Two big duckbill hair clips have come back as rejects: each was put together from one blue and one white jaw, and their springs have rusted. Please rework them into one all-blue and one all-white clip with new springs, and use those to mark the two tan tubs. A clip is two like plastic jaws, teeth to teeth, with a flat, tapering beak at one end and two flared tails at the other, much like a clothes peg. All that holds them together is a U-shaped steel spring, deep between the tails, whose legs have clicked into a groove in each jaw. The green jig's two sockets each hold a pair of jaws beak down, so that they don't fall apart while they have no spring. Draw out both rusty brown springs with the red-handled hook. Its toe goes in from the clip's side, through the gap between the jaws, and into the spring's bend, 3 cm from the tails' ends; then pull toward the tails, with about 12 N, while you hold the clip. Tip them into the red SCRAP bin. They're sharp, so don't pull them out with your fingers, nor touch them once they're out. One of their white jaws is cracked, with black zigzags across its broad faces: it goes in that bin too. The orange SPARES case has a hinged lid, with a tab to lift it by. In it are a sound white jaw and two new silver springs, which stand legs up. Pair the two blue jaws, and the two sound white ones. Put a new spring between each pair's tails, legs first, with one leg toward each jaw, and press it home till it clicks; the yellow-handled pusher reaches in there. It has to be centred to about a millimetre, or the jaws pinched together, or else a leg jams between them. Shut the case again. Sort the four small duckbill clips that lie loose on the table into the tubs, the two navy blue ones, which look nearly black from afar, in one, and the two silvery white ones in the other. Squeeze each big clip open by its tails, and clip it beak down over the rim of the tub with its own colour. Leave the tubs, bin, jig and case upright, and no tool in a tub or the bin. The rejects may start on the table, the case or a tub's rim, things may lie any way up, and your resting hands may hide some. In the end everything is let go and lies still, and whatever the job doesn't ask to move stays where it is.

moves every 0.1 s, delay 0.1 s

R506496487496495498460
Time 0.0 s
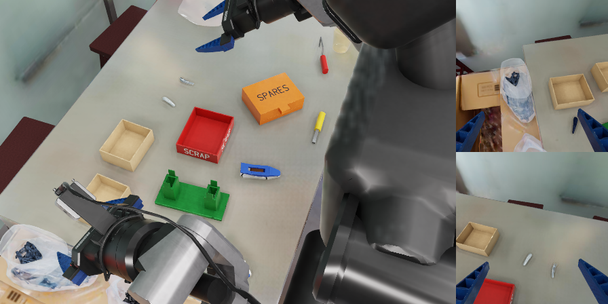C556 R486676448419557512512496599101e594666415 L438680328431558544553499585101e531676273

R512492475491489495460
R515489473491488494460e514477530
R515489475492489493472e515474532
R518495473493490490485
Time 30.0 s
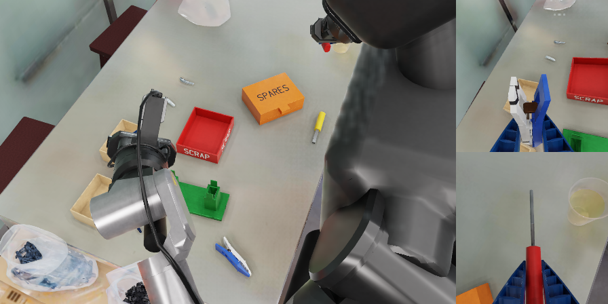C556 R565705477487583554599510509016e600587446 L460682383483549585594533500019e500662267

R492476494497498503490 L508498507502503507490
R490471490495497504490 L508498509502503510490
R489465491494497504490 L511497511502504511490
R493476495496498502490 L508498507501503507490
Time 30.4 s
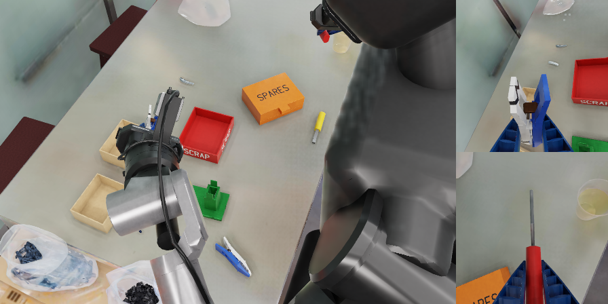C556 R562695472481587546598516510016e600573440 L462681386481545587589545496019e502664267

R491476495497498503490 L507499507502503507490
R488472488493497505490 L508499509502503510490
R487467488493496505490 L511500510502504511490
R492478494497497503490 L508499507502503507490
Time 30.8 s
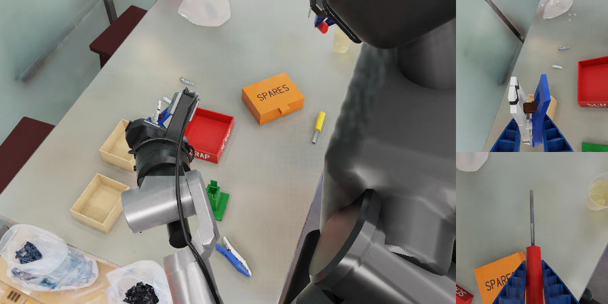C556 R558684468474589537597523512016e600561432 L465680389479540589582557494019e504665268

R490481490495497504490 L509500508502503509490
R485477482491496507490 L511499513503505515490
R490482492495497505490 L511500510502504510490
R489487491494497505490 L510501510502504510490
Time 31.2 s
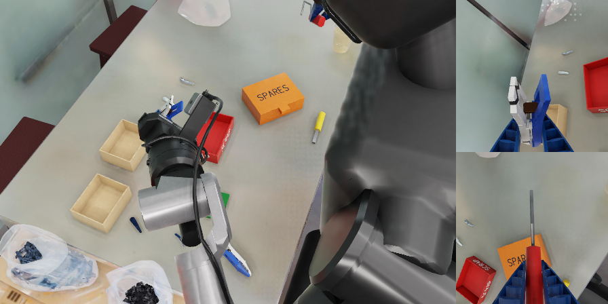C556 R553677463466590527594531514016e600555425 L468680393478534591572569492019e506667268

R483487481490495508490 L512499514503505516490
R480489478488494510490 L515501514503506517490e509506504
R479495477488493511490 L514501513503506517490
R478498476488493512490 L510501511503505517490
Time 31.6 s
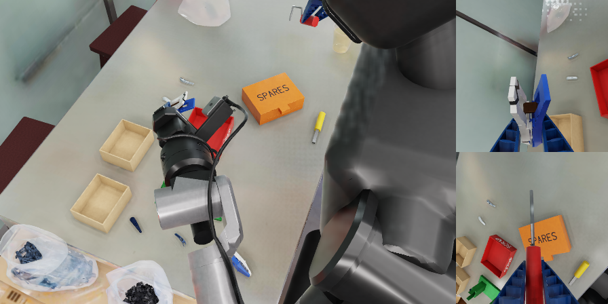C556 R545673453453588508588546516016e604556424 L473679398478524594552585490019e508668269

R477499475488493513490 L510500509503506517490
R477499475489493513490 L509500508503506517490
R477499474489494513490 L507499508503506518490
R477499474489494513490 L508499508503506518490
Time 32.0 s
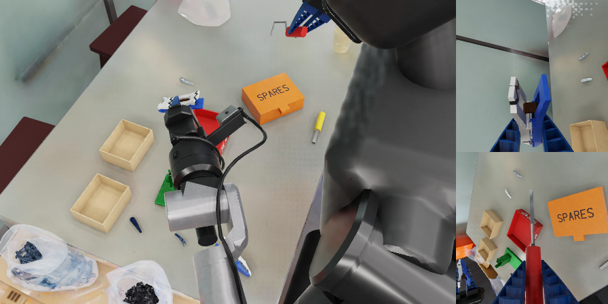C556 R536673442438577488576564514016e610564430 L476679401481514597527596491019e507668269

R477499474489493514490 L507498508503506518490
R477499474489493514490 L505499505502504510490
R477500474490494514490 L501500502500501503490
R477501474491494515490
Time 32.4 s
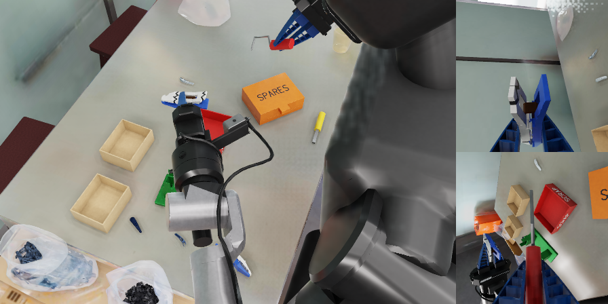C556 R528672432427562472562578511016e612574436 L478679403484509598512599493019e505666270

R478502473490494515490
R478504473491494514490 L500498500
R479506473492493514490
R480507472492493515490
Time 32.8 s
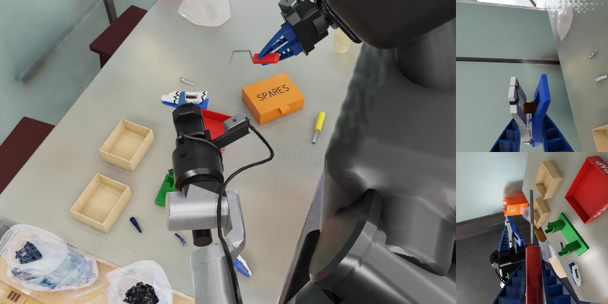C556 R517673420417537457539592504016e604588445 L478679403484509598511599493019e505666270

R480508473492494514490
R490507483495496507490
R492507485496497506490e491526505
R489506484495497509490e492532504
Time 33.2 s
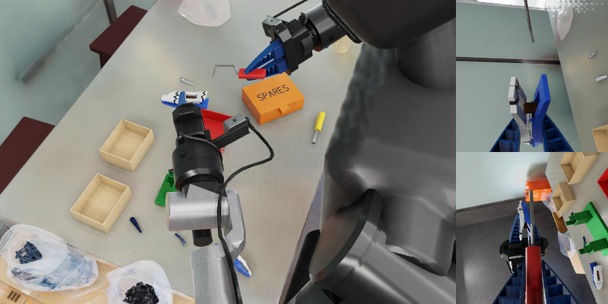C556 R510674412416520450523597499016e593600451 L478678403484509598511599493019e505666270

R490507482494496509490
R496506490497498504490
R495503492499499502490
R493501492
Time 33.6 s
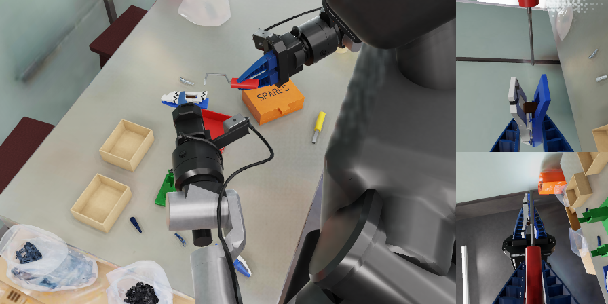C556 R507676407416510446515599494016e590609452 L478678403484509598511599493019e505666270

R493501491499499502490
R494500492
R495501494
R496501495500499501490
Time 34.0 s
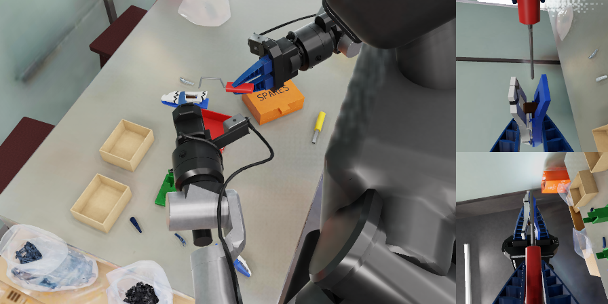C556 R505676405416508446513599493016e589611452 L478678403484509598511599493019e505666270

R495500494
R495500494
R496501495500499501490
R498500496
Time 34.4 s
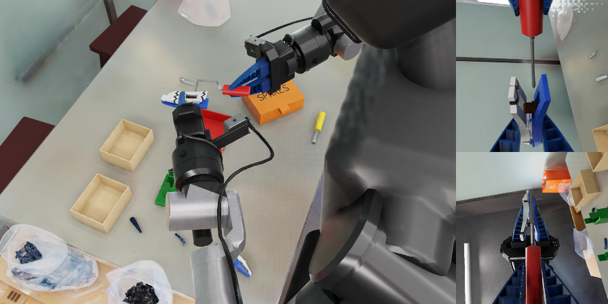C556 R503676403417506445512599493016e588612452 L478678403484509598511599493019e505666270

hold
hold
hold
hold
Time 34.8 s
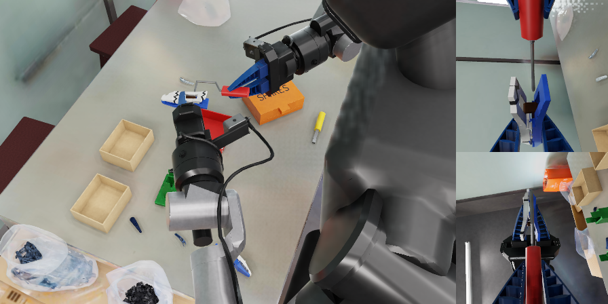C556 R503676403417506445512599493016e587613452 L478678403484509598511599493019e505666270

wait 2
R500499497500501500490
R500499495
R501498494500502499490
R501498495500503499490
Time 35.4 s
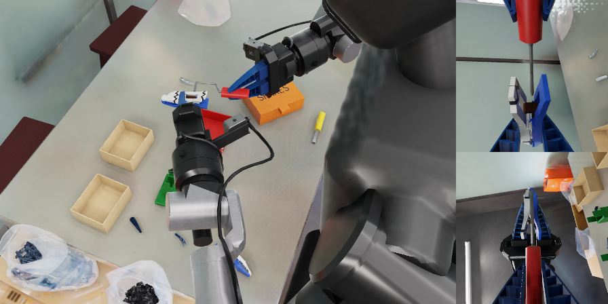C556 R502676401416506446512599493016e587613452 L478678403484509598511599493019e505666270

R501498495500503499490
R501499495
R501498495500502499490
R501498495500503499490
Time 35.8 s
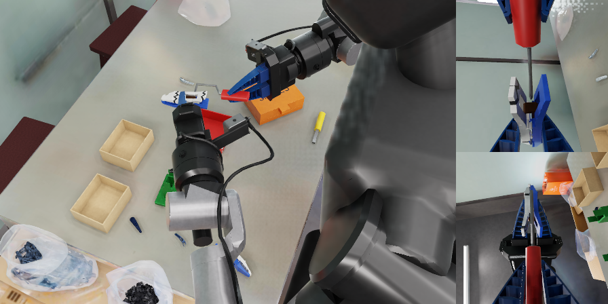C556 R502675399414507449512599494016e589612452 L478678403484509598511599493019e505666270

R501499496
R500499496
R500500495
R500500494
